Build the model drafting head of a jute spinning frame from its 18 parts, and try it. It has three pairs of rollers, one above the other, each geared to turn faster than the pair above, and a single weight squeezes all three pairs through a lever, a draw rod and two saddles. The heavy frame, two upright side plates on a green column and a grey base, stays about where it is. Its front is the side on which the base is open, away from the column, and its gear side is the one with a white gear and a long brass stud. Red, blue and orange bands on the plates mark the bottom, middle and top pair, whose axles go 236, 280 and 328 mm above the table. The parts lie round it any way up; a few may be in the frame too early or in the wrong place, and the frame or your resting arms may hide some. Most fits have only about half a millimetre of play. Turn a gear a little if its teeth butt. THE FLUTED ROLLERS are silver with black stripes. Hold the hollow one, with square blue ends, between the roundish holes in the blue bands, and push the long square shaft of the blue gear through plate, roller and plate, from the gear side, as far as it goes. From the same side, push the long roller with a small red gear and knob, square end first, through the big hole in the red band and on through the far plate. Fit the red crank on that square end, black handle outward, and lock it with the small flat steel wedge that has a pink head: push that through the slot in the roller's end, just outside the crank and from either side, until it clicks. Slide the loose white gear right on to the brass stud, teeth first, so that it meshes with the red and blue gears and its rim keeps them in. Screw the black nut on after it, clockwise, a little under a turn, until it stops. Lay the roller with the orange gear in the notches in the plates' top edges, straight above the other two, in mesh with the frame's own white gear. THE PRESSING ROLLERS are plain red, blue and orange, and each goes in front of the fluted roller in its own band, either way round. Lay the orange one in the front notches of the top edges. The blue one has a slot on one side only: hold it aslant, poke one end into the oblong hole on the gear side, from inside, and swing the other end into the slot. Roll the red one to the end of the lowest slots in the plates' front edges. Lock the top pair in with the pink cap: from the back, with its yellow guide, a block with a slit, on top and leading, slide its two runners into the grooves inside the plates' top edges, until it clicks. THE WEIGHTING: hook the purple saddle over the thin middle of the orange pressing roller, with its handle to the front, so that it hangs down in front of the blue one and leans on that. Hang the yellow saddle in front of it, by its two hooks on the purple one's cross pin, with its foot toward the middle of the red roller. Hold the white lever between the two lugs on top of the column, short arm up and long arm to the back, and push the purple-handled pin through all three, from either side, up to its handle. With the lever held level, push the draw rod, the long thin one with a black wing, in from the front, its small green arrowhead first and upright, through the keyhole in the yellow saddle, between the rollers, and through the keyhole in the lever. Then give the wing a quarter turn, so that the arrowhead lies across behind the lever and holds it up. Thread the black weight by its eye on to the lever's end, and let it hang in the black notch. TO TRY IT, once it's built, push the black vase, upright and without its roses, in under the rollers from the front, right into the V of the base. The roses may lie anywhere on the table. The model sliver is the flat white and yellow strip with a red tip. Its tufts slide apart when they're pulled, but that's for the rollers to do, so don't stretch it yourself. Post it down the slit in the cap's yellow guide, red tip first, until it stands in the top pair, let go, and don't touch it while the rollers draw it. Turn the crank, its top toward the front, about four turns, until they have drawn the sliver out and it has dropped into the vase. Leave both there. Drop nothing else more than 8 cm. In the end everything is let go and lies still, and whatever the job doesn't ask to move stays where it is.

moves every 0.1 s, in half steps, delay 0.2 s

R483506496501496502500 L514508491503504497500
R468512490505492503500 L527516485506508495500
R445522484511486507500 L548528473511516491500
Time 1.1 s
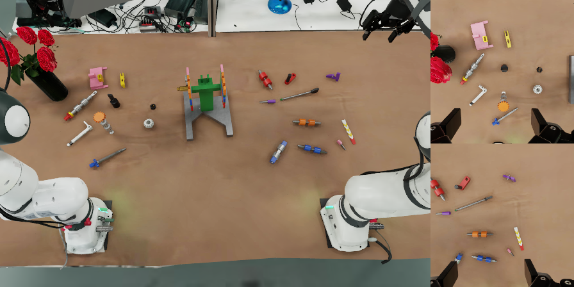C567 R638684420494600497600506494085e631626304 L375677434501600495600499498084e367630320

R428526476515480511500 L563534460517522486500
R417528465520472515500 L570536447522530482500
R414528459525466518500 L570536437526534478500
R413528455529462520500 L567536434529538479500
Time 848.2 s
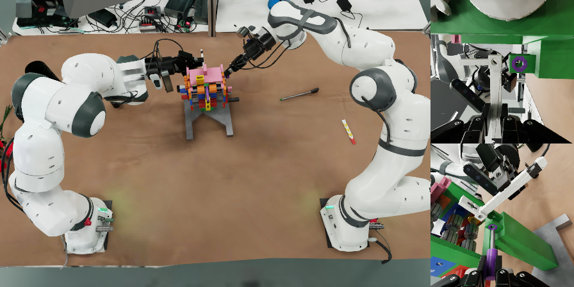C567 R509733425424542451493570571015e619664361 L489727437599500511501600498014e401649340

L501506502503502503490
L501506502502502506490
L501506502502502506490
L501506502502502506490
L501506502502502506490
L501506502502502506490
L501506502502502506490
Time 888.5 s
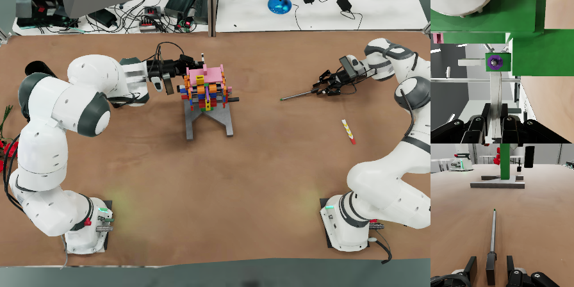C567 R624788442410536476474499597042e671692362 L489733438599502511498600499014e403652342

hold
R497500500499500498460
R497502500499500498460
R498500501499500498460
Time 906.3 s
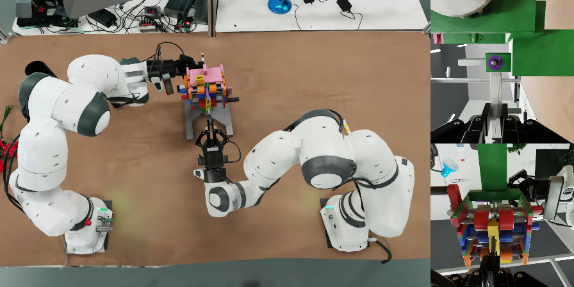C567 R493731372493461592400500492011e565662314 L489733437599502510498600499014e403652342

R494498505
R494498505
R494498505
R495498504
R495498504
R495498504
R495498504
R497498503
R497498503
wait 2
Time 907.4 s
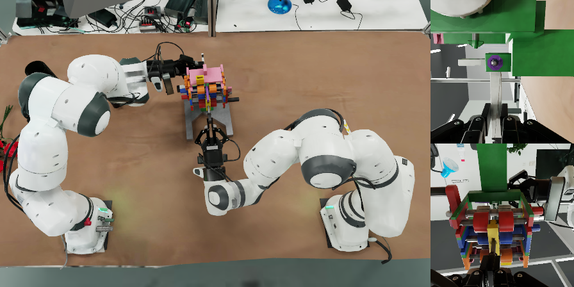C567 R493731373493461592400500493011e565662314 L489733437599502510498600499014e403652342

R499498496
R499498496
R499500496
R499500496
R498500501500500500490
R496500508497500500490
R496498508
R498500507
R499500506
hold
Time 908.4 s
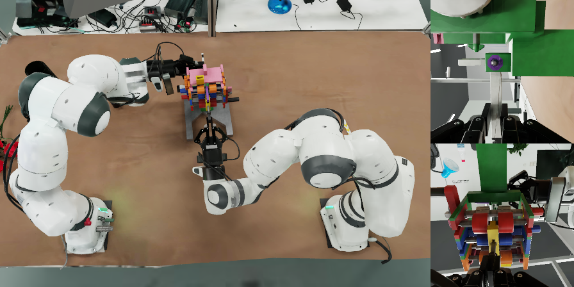C567 R493730374494462592400500493011e565662314 L489733437599502510498600499014e403652342

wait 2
R501500507
R501500510
R500500513497500500490
R500500516
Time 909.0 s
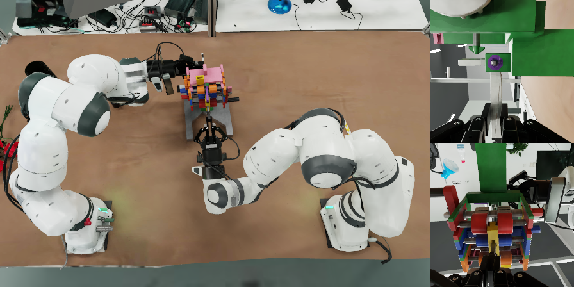C567 R492730375494462592400500493011e566661314 L489733437599502510498600499014e403652342

R500500516
R500500516
R500500516
R499500514
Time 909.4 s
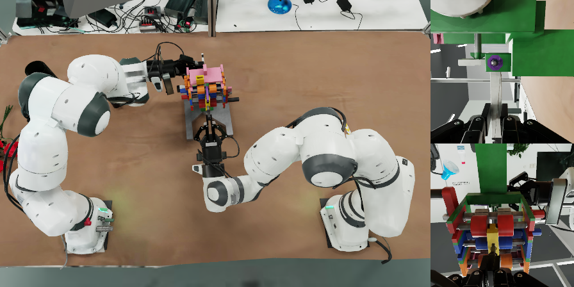C567 R492730377494463593400500493011e566661315 L489733437599502510498600499014e403652342

R499500514
R499500514
R499500511
R499500508
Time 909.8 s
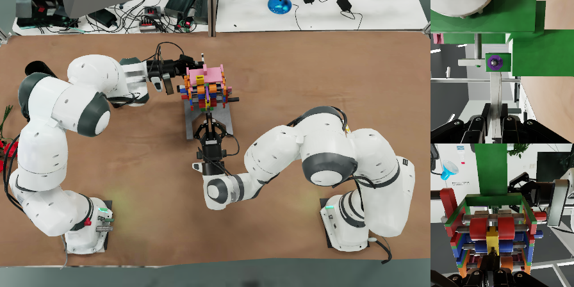C567 R492730379493463593400500493011e566661315 L489733437599502510498600499014e403652342

hold
hold
hold
hold
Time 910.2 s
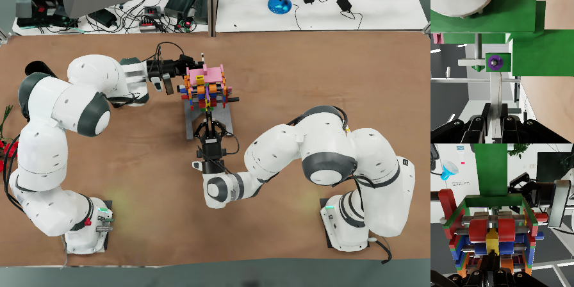C567 R492730380493463593400500493011e567661316 L489733437599502510498600499014e403652342

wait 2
R500502503
R501502507
R501502510
R502502514
R502502514
R502502514
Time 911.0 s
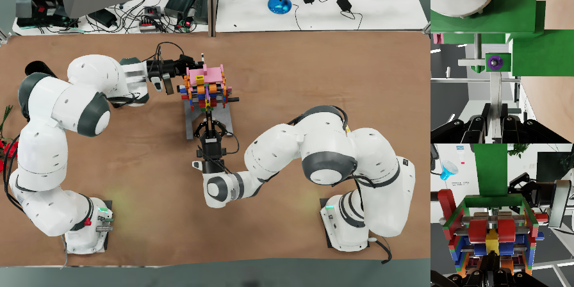C567 R492730380493463593400500493011e567661316 L489733437599502510498600499014e403652342

R502502514
R502502514
R502502514
R502502514
R502502514
R502502514
R502502514
R502502514
R502502514
R502502514
R502502514
R500502513499500511490
R499502514499500524490
R497502513498500535490
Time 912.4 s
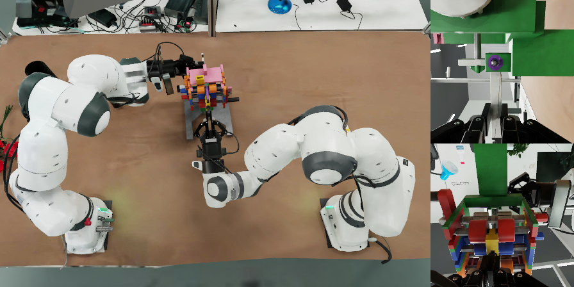C567 R492730380493463593400500493011e567661316 L489733437599502510498600499014e403652342

R497502513497500544490
R500506513496502548490
R503508513495504551490
R503508513495504551490
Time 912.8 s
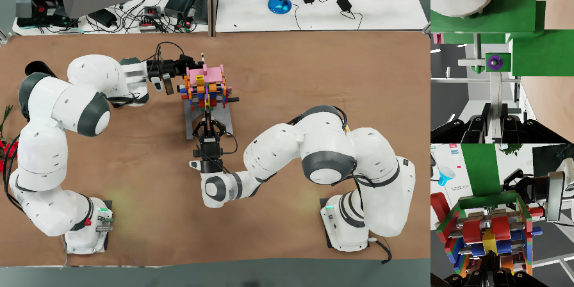C567 R491729380496464593402486490011e566662316 L489733437599502510498600499014e403652342

R503508513495506551490
R502508514495506551490
R502508514495506551490
R502510514495504551490
